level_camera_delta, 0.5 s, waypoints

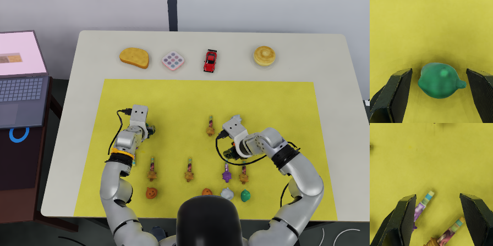R 152 911 332, -29 93 22, 80 12 59, 46. L -139 953 437, 11 80 59, 99 -2 -16, 53. Camera 972, 0 90 43, 100 0 0

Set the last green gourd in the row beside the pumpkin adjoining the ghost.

R463500547523520505501 L499501500500500501447
